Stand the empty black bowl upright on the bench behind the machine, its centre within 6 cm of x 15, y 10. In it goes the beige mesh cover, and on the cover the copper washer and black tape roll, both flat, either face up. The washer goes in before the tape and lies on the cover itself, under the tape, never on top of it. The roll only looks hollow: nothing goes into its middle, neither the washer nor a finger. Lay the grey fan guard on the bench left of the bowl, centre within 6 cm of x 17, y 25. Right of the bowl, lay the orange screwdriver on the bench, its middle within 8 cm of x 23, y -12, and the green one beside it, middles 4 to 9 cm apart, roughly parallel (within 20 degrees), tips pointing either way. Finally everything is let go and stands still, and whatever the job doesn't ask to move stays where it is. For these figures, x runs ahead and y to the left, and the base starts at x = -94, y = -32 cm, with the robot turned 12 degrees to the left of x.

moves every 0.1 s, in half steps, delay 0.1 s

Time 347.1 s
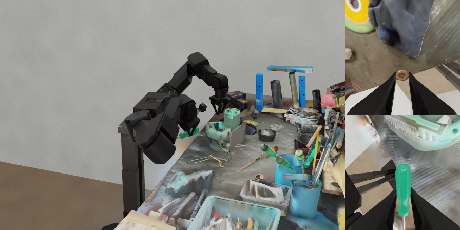C521 R514680672509592538563524426029e476651585 L558691766500600500429500430028e527631837

hold
hold
hold
hold
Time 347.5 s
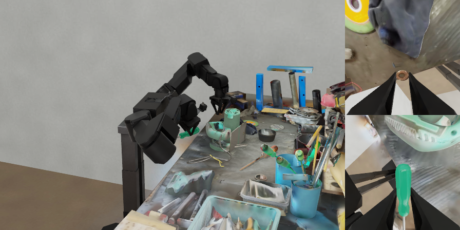C521 R515680672510592538563524426029e476651585 L558691766500600500429500430028e528630836

R516484488 L513488485
R532468478 L525476468
R555458469 L539468454
R560458466 L542468449
R564464465502504500500 L544474449
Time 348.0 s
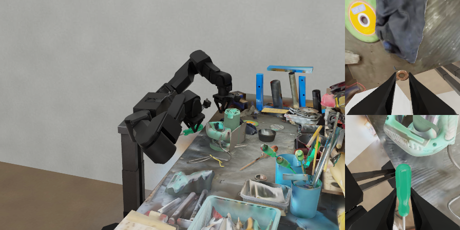C521 R521673667509592537565523428029e476649585 L564686760500600500429500429028e532625830

R566470465 L543478447
R567472462 L543482445
R569472462500506498500 L545484445498498500500
R572482463 L545488445
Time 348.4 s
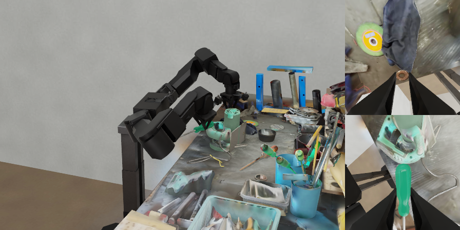C521 R533668661507592539566525429029e477645587 L572682750500600500430500429028e538621820

R574484465 L545490445
R574492467 L544496443
R574494467498504498500 L544500443
R575500469 L544502443
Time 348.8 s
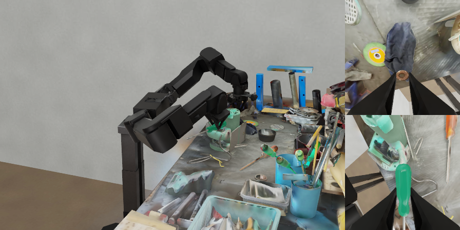C521 R546667656507592539566525429029e481640589 L581680740501600500430501428028e545619809

R577502468 L544504443500498502500
R574510473500502500500 L544508443
R574518473 L544512441
R574528475 L544514443
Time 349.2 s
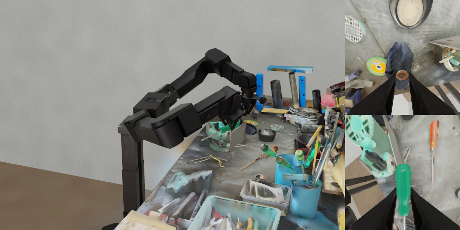C521 R560667651508592539567524430029e489637593 L590681730500600501431501428028e551619797

R573528477 L544516443498498500500
R571530480e547492524 L545516445
R572534482e547490526 L545518445
R569536480496504501500 L545520445
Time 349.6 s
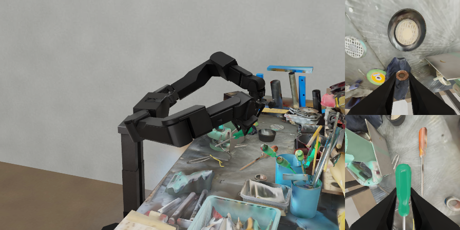C521 R574672649507592539566525429029e499638597 L599683720500600500431500427028e556621785

R568532485 L544520443
R566540485 L540518450
R567542487498502502500 L533516458
R567542489 L519510475
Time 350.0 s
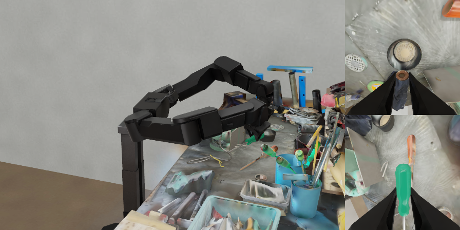C521 R586678648508592539567524430029e509639603 L607686711501600500431500427028e560624775

R567544487e554508539 L506508488
R563546488e552510539 L499506494
R563546488 L497506495
R560550493 L497506495
